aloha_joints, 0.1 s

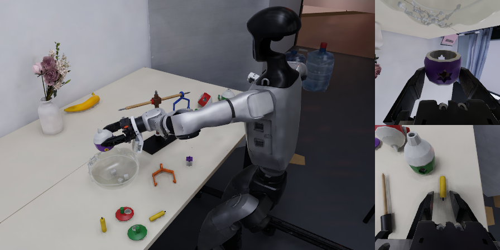R joints -7 -73 34 51 72 -6 44, 236 -425 17, 71 10 -69, 13 -99 -1, 31. L joints -74 68 -94 4 72 31 -68, 391 327 159, 68 68 -27, -71 70 -4, 60. Camera -264 889 718, 46 -72 -52, -84 -54 0
[-1.287, 1.191, -1.642, 0.062, 1.256, 0.536, -1.179, 0.70, -0.119, -1.271, 0.601, 0.885, 1.263, -0.109, 0.771, 0.36]

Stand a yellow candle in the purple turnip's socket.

[-1.287, 1.191, -1.642, 0.062, 1.256, 0.536, -1.179, 0.53, -0.158, -1.244, 0.621, 0.952, 1.229, -0.103, 0.772, 0.36]
